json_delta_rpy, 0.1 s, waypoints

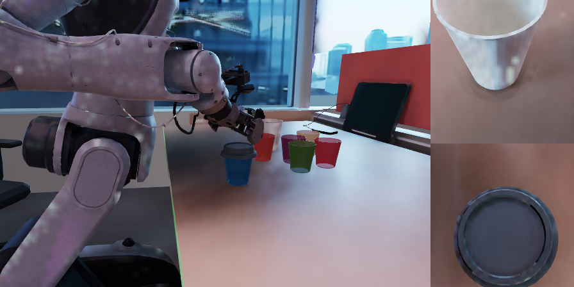R 265 -160 132, 56 58 -60, 70 -71 -3, 120. L 432 221 101, 51 -81 -29, -84 -54 0, 120. Camera 73 -841 269, 18 96 -23, 98 -19 0

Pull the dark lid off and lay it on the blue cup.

{"right": {"position": {"x": 0.5, "y": -1.3, "z": 0.3}, "rotation": {"roll": -0.2, "pitch": 0.5, "yaw": -0.1}, "grip": 1.00}, "left": {"position": {"x": 0.7, "y": 3.9, "z": 4.0}, "rotation": {"roll": -0.1, "pitch": -0.2, "yaw": 0.3}, "grip": 1.00}}
